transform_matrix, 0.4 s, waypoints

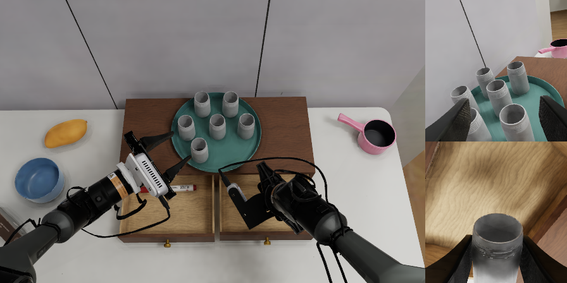R 339 -156 120, 31 2 -95, 83 48 28, 39. L 422 54 222, 60 -79 -13, -79 -57 -23, 57. Camera 76 -25 969, 43 0 -90, -2 -100 -2
right matrix: -0.459 0.833 0.310 0.339 0.879 0.477 0.021 -0.156 -0.130 0.282 -0.951 0.120; gripper: 0.039
left matrix: -0.108 -0.791 0.602 0.422 -0.236 -0.567 -0.789 0.054 0.966 -0.227 -0.125 0.222; gripper: 0.057

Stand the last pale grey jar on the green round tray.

right matrix: -0.077 0.818 0.571 0.372 0.953 -0.109 0.284 -0.132 0.294 0.566 -0.770 0.156; gripper: 0.026
left matrix: -0.099 -0.791 0.604 0.420 -0.246 -0.568 -0.785 0.058 0.964 -0.226 -0.138 0.219; gripper: 0.058
